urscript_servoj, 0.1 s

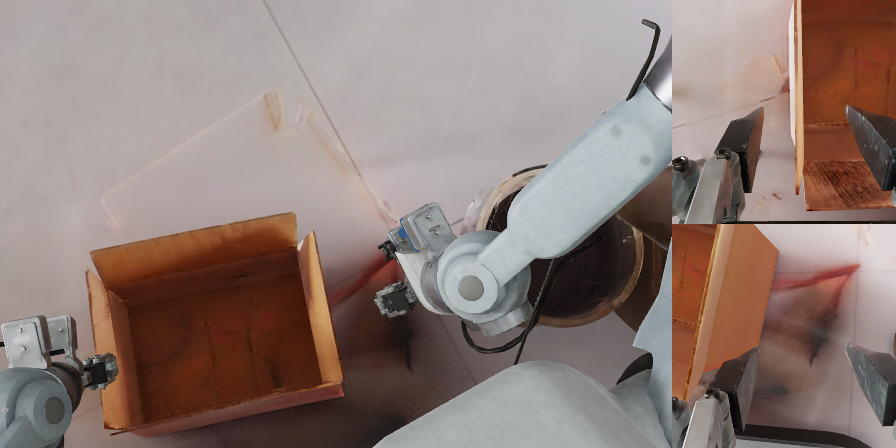R joints 44 50 -112 139 149 17 47, 260 -109 306, 21 14 -97, 4 -99 -13, 59. L joints -70 -22 136 -122 -117 30 -27, 368 309 308, 25 -7 -97, -28 -96 0, 53. Camera 121 63 1446, 22 -12 -97, -47 -88 0
servoj([0.7605, 0.8720, -1.9616, 2.4275, 2.6082, 0.2886, 0.8200]) # right
rq_move(107) # right
servoj([-1.2297, -0.3781, 2.3774, -2.1247, -2.0417, 0.5281, -0.4688]) # left
rq_move(122) # left

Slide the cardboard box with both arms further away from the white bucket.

servoj([0.6426, 0.9829, -1.8226, 2.4083, 2.6998, 0.5082, 0.8900]) # right
rq_move(124) # right
rq_move(123) # left
